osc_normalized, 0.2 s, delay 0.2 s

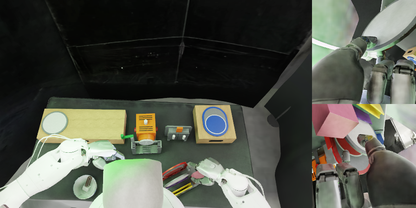R 269 -226 132, -1 47 -88, -92 -36 -18, 31, tips -49 -75 198, -46 -114 198, -26 -78 97, -6 -80 91, 13 -87 80. L 266 98 229, -43 -56 -70, 80 -60 -1, 4, tips -39 89 189, -40 101 189, -25 78 97, -4 81 92, 15 85 82. Camera 48 -43 1220, 48 0 -88, 4 -100 2

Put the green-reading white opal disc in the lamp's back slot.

[0.000, 0.000, 0.000, 0.000, 0.000, 0.000, 0.30, 0.000, 0.000, 0.000, 0.000, 0.000, 0.000, 0.000, 0.000, 0.000, 0.000, 0.000, 0.000, 0.000, 0.000, 0.000, 0.023, -0.031, 0.019, -0.027, -0.013, 0.027, 1.00, 0.000, 0.000, 0.000, 0.000, 0.000, 0.000, 0.000, 0.000, 0.000, 0.000, 0.000, 0.000, 0.000, 0.000, 0.000]
